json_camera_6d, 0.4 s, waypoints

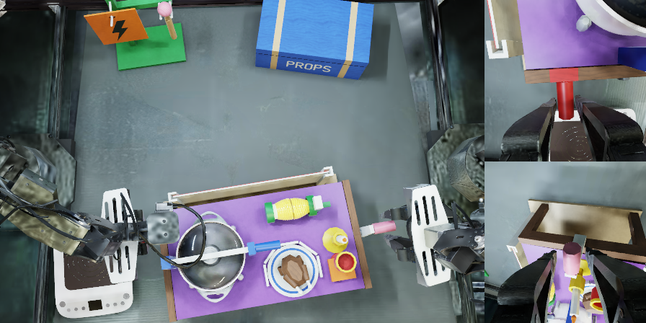R 252 113 767, -24 -1 97, 16 99 5, 30. L -183 135 824, 26 16 95, 14 97 -21, 20. Camera 949, -1 -21 -98
{"right": {"position": [0.252, 0.113, 0.767], "rotation": [0.957, -0.168, 0.237, 0.161, 0.986, 0.048], "gripper": 0.030}, "left": {"position": [-0.183, 0.135, 0.824], "rotation": [0.956, -0.188, -0.225, 0.142, 0.968, -0.205], "gripper": 0.020}}

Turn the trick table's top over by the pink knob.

{"right": {"position": [0.280, 0.103, 0.740], "rotation": [0.956, -0.173, 0.236, 0.166, 0.985, 0.049], "gripper": 0.031}, "left": {"position": [-0.183, 0.136, 0.824], "rotation": [0.956, -0.189, -0.224, 0.143, 0.968, -0.207], "gripper": 0.031}}
